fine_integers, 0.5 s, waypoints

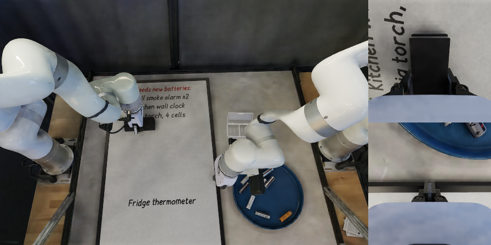R -105 -68 26, 0 15 -99, -100 1 0, 0. L 129 228 32, -1 0 -100, -100 0 1, 44. Camera -329 55 979, 43 -1 -90, -4 -100 -1
-10484,-6752,2574,-21404,21522,1648,0,12880,22774,3168,22245,-22144,-147,4351

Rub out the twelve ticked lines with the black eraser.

-10479,-6758,2574,-21411,21516,1639,0,12945,11040,3296,22142,-22314,-24,4028
